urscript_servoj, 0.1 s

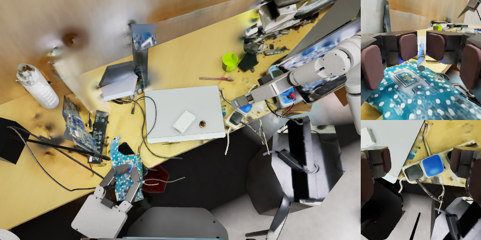R joints -25 57 56 -86 68 105 4, 597 -253 169, 24 29 -93, 52 -85 -14, 101. L joints 136 82 87 105 37 41 140, 341 168 82, 90 -44 -1, -44 -90 0, 13. Camera 73 -18 1241, 37 1 -93, 2 -100 0
servoj([-0.4425, 0.9874, 0.9783, -1.5074, 1.1880, 1.8358, 0.0655]) # right
rq_move(0) # right
servoj([2.3821, 1.4342, 1.5153, 1.8240, 0.6489, 0.7147, 2.4521]) # left
rq_move(222) # left

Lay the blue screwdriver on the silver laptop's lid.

servoj([2.3472, 1.4388, 1.5370, 1.8275, 0.6701, 0.6771, 2.4378]) # left
rq_move(223) # left
